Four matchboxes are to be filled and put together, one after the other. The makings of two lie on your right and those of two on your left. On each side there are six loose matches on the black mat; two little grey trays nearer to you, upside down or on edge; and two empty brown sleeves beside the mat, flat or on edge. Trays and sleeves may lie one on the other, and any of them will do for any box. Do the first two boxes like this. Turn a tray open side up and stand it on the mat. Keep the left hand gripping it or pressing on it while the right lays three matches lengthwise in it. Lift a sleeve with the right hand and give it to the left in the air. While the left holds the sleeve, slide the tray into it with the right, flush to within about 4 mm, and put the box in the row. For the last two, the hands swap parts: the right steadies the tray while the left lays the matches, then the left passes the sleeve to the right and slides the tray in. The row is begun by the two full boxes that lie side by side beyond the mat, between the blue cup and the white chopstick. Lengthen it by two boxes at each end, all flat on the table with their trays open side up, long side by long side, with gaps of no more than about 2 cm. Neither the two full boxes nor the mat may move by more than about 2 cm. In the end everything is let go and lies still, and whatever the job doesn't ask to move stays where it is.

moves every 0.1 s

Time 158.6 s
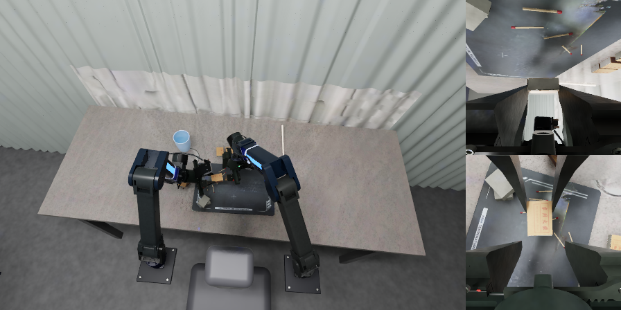C561 R489767370458591497479494598057 L477772367576562520474500597036

R516481504521501505500 L495504518500483501490
R517480505523501505500 L493505522500479501490
R517480504523502505500 L493505525501477500490
R516480504524502505500 L492504526501477500490
R517480503524502505500 L492504526501476500490
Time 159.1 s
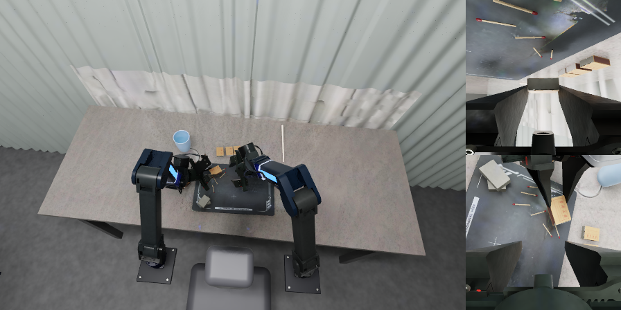C561 R496759367451584525483463591057 L475774377566561543446499584036

R518479503524502505500 L492504525501476500490
R517479503524502505500 L491504525501476499490
R517479503525502506500 L491504525501476499490
R518478502525502506500 L491504526501476499490
R518477502525503505500 L491504526501476500490
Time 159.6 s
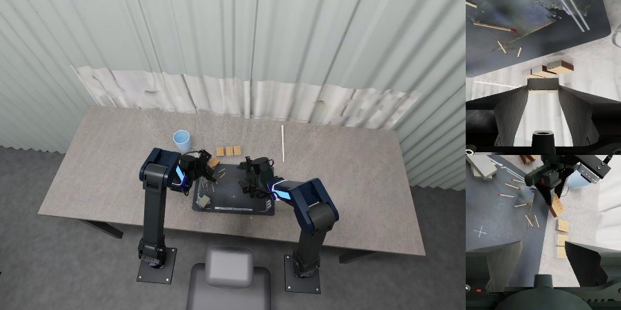C561 R504752364446567551489434575057 L473776387548561564421499561036

R518475501525503505500 L490504525501476500490
R518475500525502505500 L490505524501476499490
R519475500525502505500 L490506523502476499490
R518475499526502505500 L490506523502475500490
R517475498525502506500 L490507523502475500490
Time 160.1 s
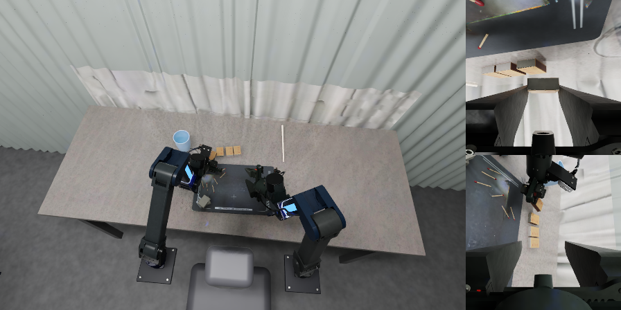C561 R512745361444543571497413550057 L471778398524559577405499531036

R516474498524502505500 L490509522501475500490
R512477499519502504500 L489513518500476500490
R509481500515501503500 L490513515500477500490
R506487500509501501500 L492510508500484500490
R503490500506500500500 L494510505500488500490
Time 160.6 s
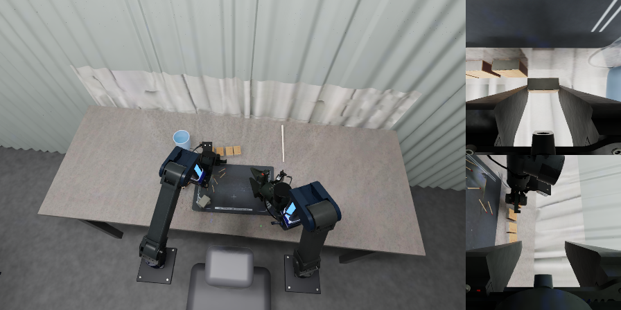C561 R516740360444527579502406533057 L470783406502558581400500502036

R502493500504500500500 L495511504501489501490
R502494500504500500500 L496511503501490501490
R502495500503500500500 L497509501500493501490
R502495501503500499500 L497508501500496501490
R502496501 L497508500500497501490
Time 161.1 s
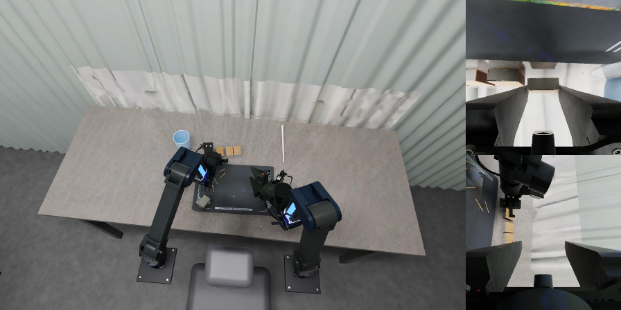C561 R516739360444525579501405531057 L470787407496558581400500495036

R501498500 L497507499501497501490
L498505500501497501490
L498505501501497501490
L497503501501498501490
L496502500501498501490
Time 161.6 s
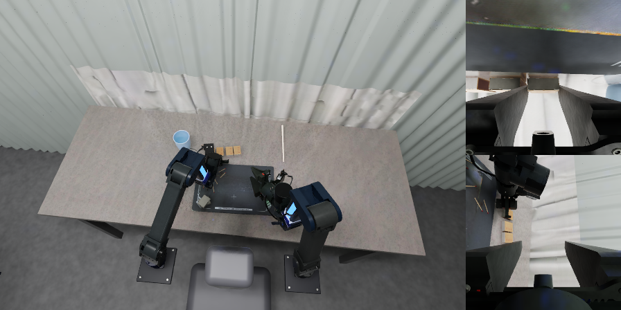C561 R516738360444524579501405530057 L471789407496558581400500494036

L496501500
L496501500
L496502499
L496502499
L496501499
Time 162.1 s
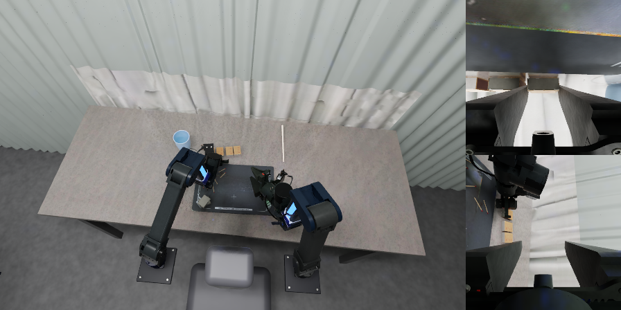C561 R516738360444524579501405530057 L470789407495558582400500494036

L497501499
L498501499
hold
hold
hold
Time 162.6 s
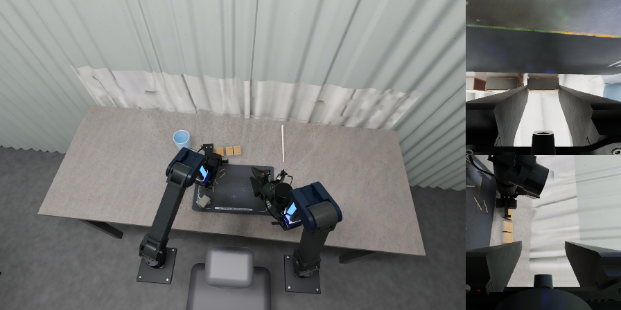C561 R516738360444524579501405530057 L470789407494557582400500493036

L499501500500499501514
L500501500500500501507
hold
L502497501
L503495501
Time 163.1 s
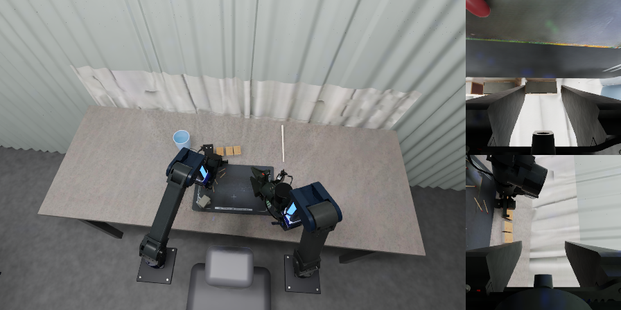C561 R516738360444524579501405530057 L469790406493558581400499492043

L503493501
L504489500
L503487499
L503485499
L503485500
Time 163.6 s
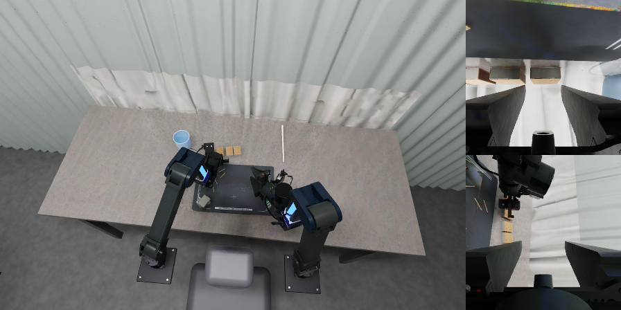C561 R516738360444524579501405530057 L470786406493558581400499493043

L502489500
L501493499
L500496499
L500497500
L501498500
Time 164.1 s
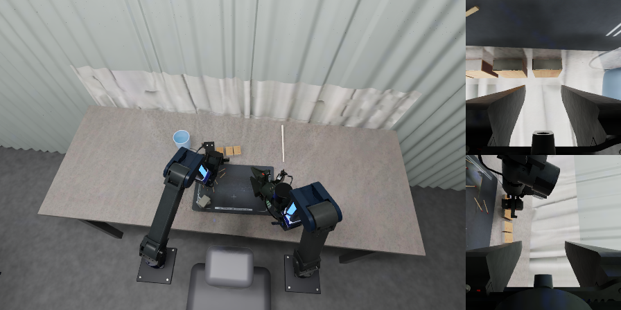C561 R516738360444524579501405530057 L471783406493558581400499493043

L500498500
L500498500
L500498501
L500498501
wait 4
R503500502500499501500 L500499494499502500500
R505501504501497502500 L500498487498504500500
R510501509501494503500 L501496476496509500500
R512499512502492504500 L502495468495512501500
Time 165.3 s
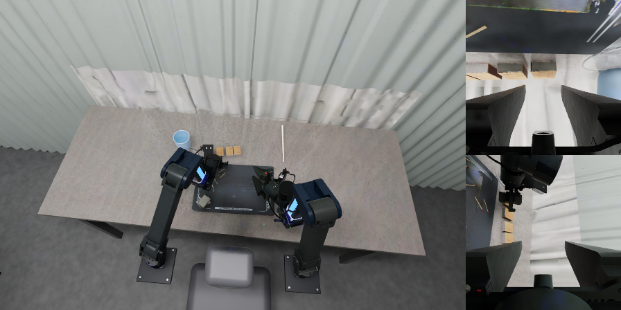C561 R519739362440523577502405530057 L470782399498561579400498498043

R510499509502493503500 L502495474497511500500
R508500507502492503500 L502496473497511500500
R510500509502492504500 L501495468496513501500
R511501509502492504500 L501495468496513501500
R507500506502494503500 L501495468496513501500
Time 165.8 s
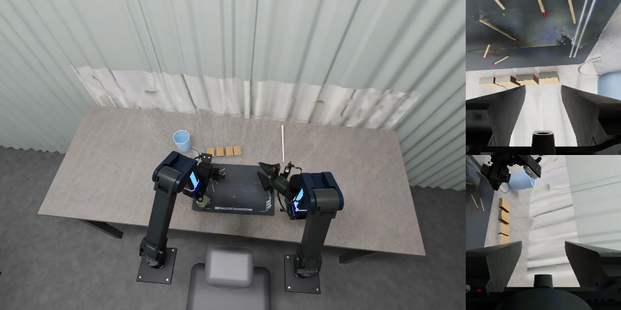C561 R524740366431518570504404528057 L470780383510567574401497516043

R504499504501495502500 L501495465495514501500
R504499504501497501500 L501495467496513500500
R503500502 L502497467496513500500
L501498464495514501500
L501497466495514501500
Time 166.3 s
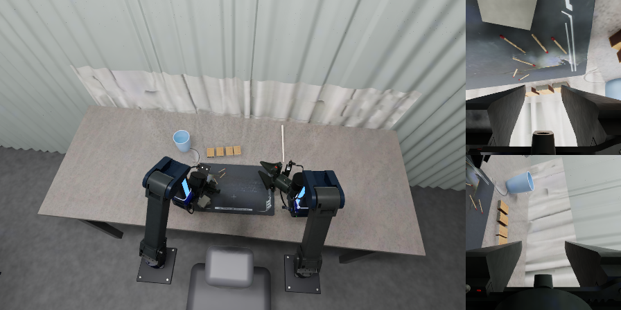C561 R525740367428516568505404527057 L468778367522573565406497535043

L502500467496513500500
L501503468496512500500
L501503472496511500500
L502500480498510500500
L502503485498508500500
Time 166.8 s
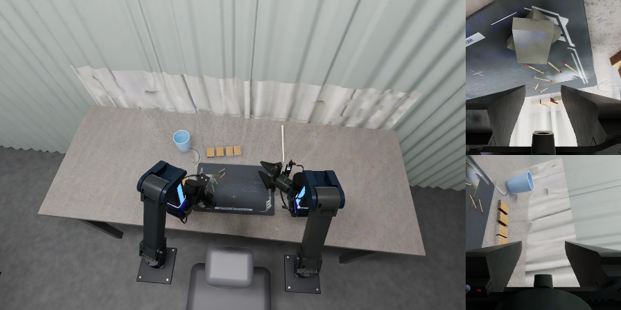C561 R525740367428516568505404528057 L468779354530577556413499549043

L502505487498506500500
L501505489499505500500
L501505490499505499500
L502504492499505499500
L502503493499504499500
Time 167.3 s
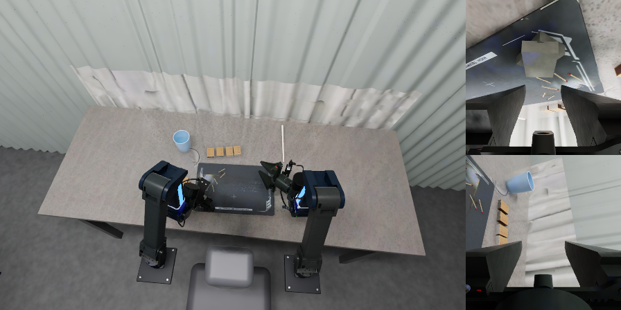C561 R525740367428516568505404528057 L467781350533579552416499554043

L501501495500503500500
L501503496
L502505496500503499500
L502504497
L502501498
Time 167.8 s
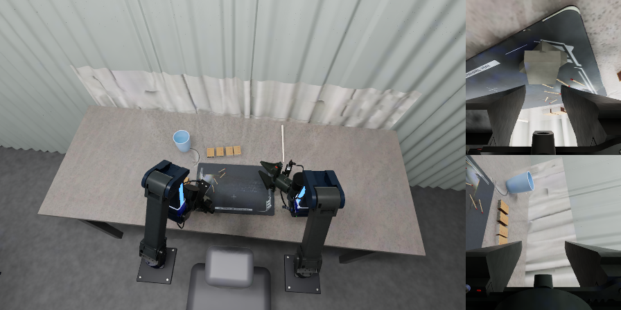C561 R525740367428516568505404528057 L468783348534579551417499556043

hold
hold
L501500498
L501500498
hold
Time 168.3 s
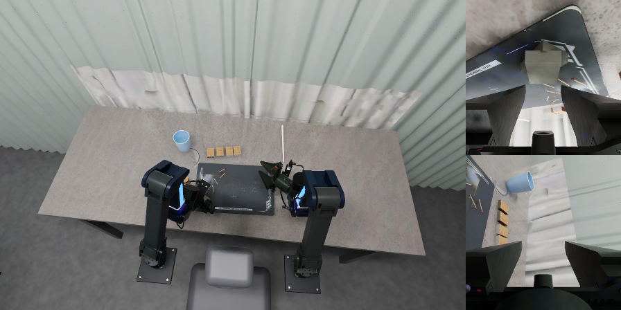C561 R525740367428516568505404528057 L468783348535579551418500557043

hold
hold
L500503499
L500506499
L500505500
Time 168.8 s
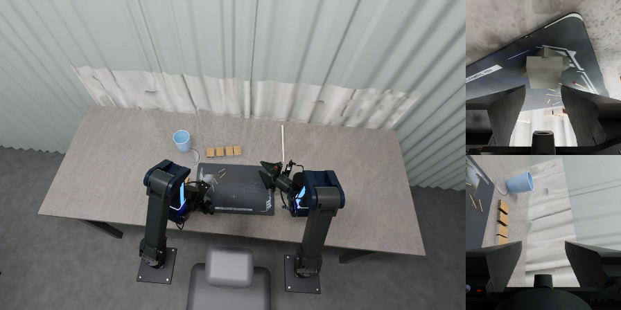C561 R525740367428516568505404528057 L468785347535579550418500557043

L500505501
L501506501500501500500
L501505500
L500502500
hold
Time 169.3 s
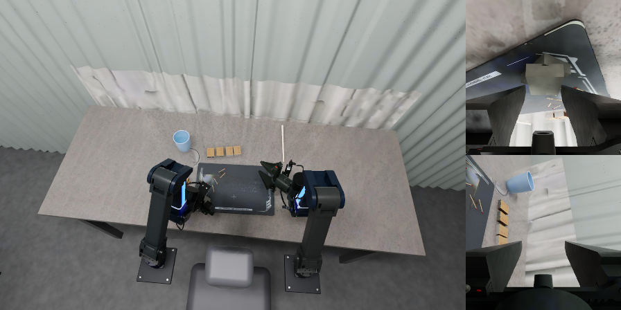C561 R525740367428516568505404528057 L468787347535579550418500558043

hold
hold
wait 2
R497501503 L500500500500500500493
R493501507 L500500500500500500493
R487502511 L500500500500500500486
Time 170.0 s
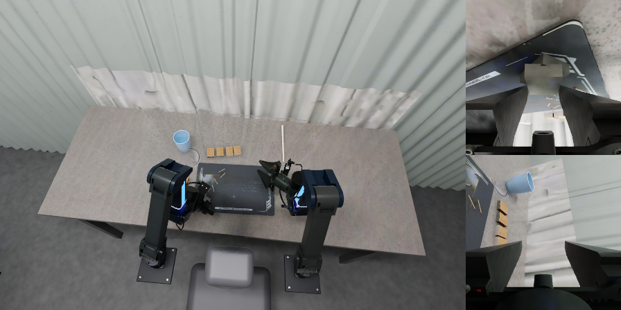C561 R524740368428516567504404527057 L468787348535579550418500558037

R485503513 L500500500500500500486
R487504512 L500498500500500500486
R490503510 L500495500500500500486
R494502506 L501488501499499498493
R497501502 L501482501498498497493
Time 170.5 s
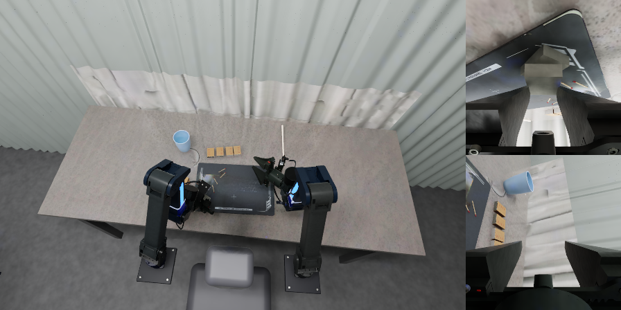C561 R519741373428516567504404527057 L468784348536578551418500558031

L505479503497495493493
L508479504495493489490
L512480507493490485490
L516481511492489482490
L517483512492488481490
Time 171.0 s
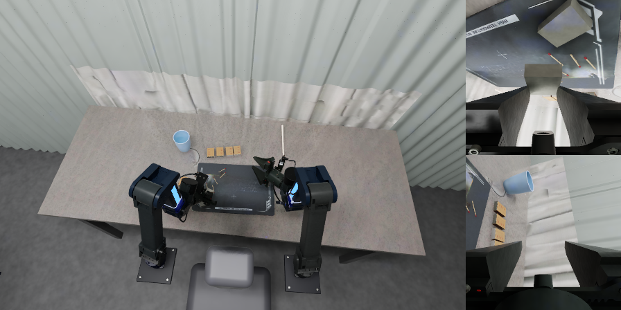C561 R519741373428516567504404527057 L473774352544574550414519548031

L518484513493488481490
L519483515493488481490
L520482517493488481490
L521482517494488481490
L521484516494488481490
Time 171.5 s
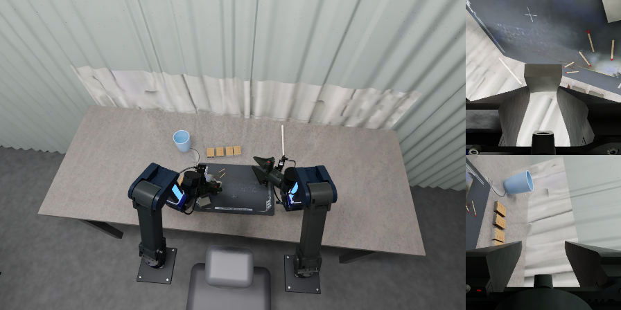C561 R519741373428516568505404528057 L481766358556565551417548529031

L521484517494488480490
L521483518494488480490
L521482519494488481490
L521483519494488481490
L520484518494488481490
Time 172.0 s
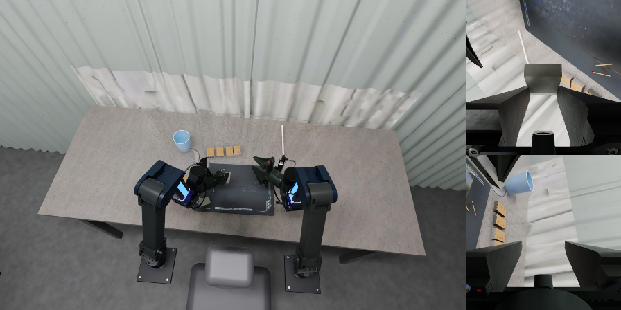C561 R519741373428516568505404528057 L492759366565552556434575507031

L519484519494488481490
L519483520494487481490
L519484520494487481490
L520484520494487481490
L519484520494487481490
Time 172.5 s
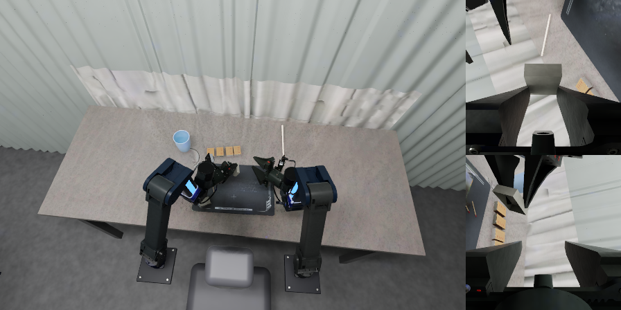C561 R519741373428516568505404528057 L502752374568539563459590488031

L518485519495487481490
L515487517495488483490
L511490514496491488490
L509491512497493490490
L508494510497493491490
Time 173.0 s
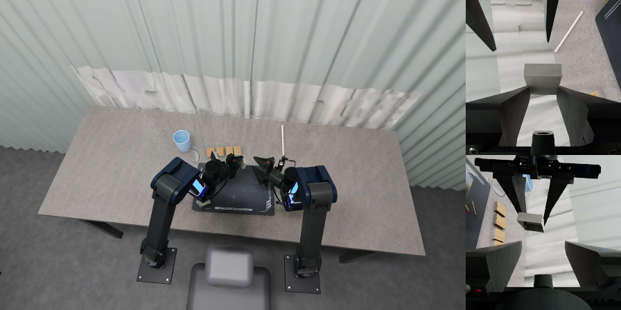C561 R519741373428516568505404528057 L509747380566529569481596477031

L507495508498494492490
L506495508498495494490
L505495508499495495490
L503497505499496497490
L503498504499497496490
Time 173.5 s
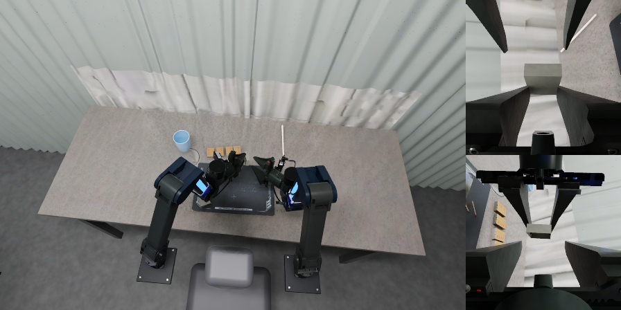C561 R519741373428516568505404528057 L512746382564526572491596474031

L504497506499496495490
L504497506499496496490
L503498504499497498490
L501499503
hold
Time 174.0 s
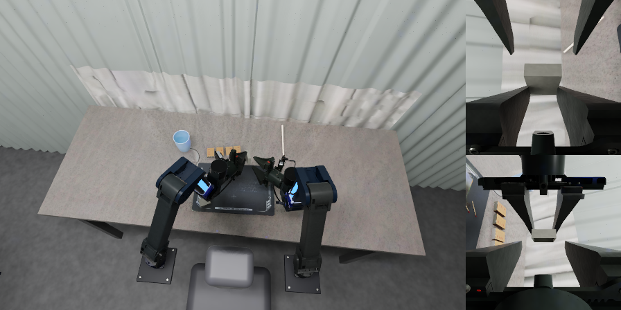C561 R519741373428516568505404528057 L513745383563524573496596472031

hold
hold
hold
hold
hold
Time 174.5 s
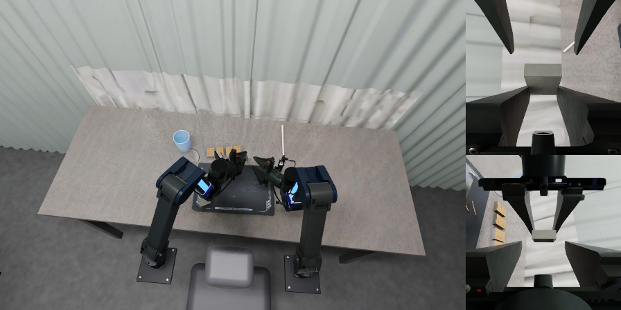C561 R519741373428516568505404528057 L513745383563524574496596472031

hold
R498500502500499500495
R496501504500499500495
R494501506500499500495
R494501506499500500495
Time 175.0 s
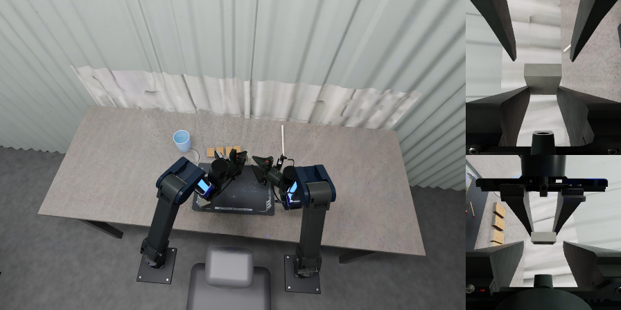C561 R517741374427516567504404527051 L513745383563524574496596472031

R494501506499500500495
R496502505499500500495
R496502505499500500495
R495501505499501500495
R496501504500501500495
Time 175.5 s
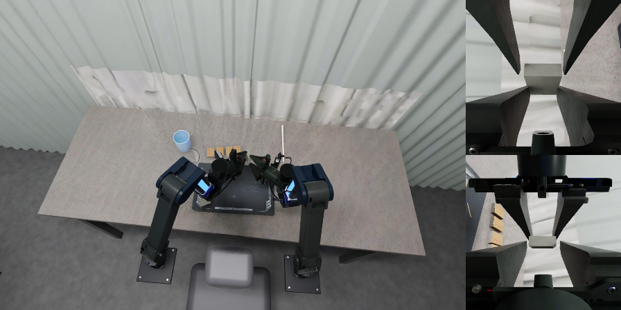C561 R515742376428516567504404528043 L513745383563524574496596472031

R499501502500500500495
R501500501500500500495
R500499501500500500495
R501499502500500500495
R500499501500500500495
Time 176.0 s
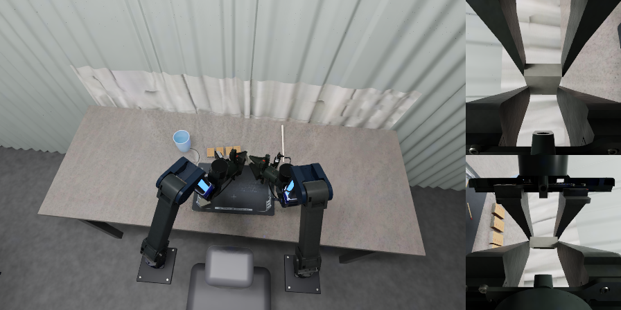C561 R515742377428516567504404528034 L513745383563524574496596472031

R500499501500500500495
R501500501500500500495
R500500500500500500495
R501499501500500500495
R500500500500500500493 L500500500500500500514
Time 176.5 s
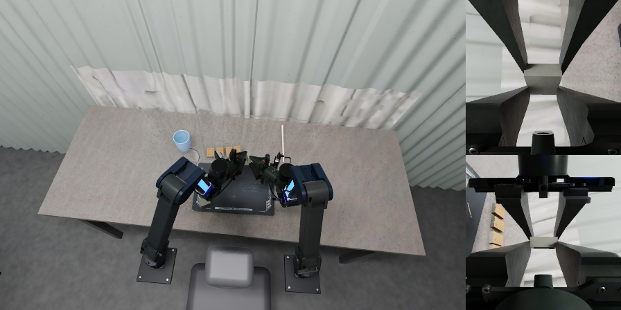C561 R515742377428517567504404528032 L513745383562524574496596472031

R500500500 L500500500500500500512
L500500500500500500508
hold
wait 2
L497499497
R500501500501500499490 L495498494
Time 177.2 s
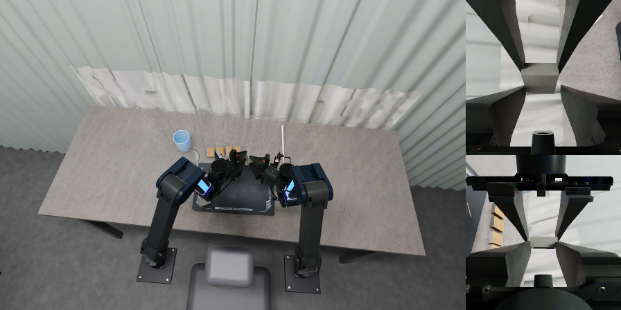C561 R515742377428516567504404528032 L512745383562525574495596471042

R498505499504499496490 L490497489499501501500
R496509498507499492490 L486495485498502503500
R494514496510498487490 L483501485493505507500
R493517495512497484490 L481507486490507511500
R493519495512496482490 L479516488487509514500
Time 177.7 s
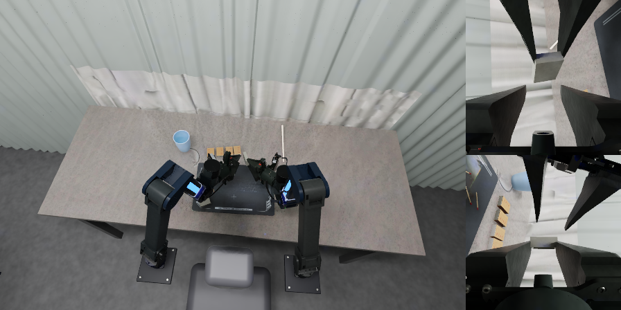C561 R513747376428520567488402516032 L505746377563538568484592463042

R492520495513496482490 L480522489485509515500
R492520495513495482490 L481525490485510515500
R493519495513495482490 L482524491485510515500
R493518496513495482490 L482523493485510515500
R493520495513494482490 L482523493485509515500
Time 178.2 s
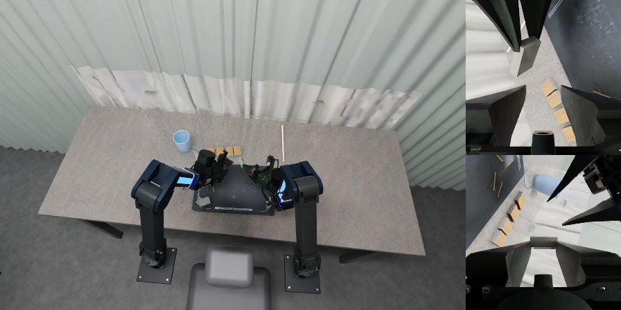C561 R509755374430527566461408497032 L496756375558566547458574448042

R493520495513494482490 L481524493485509515500
R493519495513494482490 L481527492485510515500
R493519496512494482490 L482526492485510514500
R494519496512493482490 L482525493485509514500
R494520495512493482490 L482525493485509515500
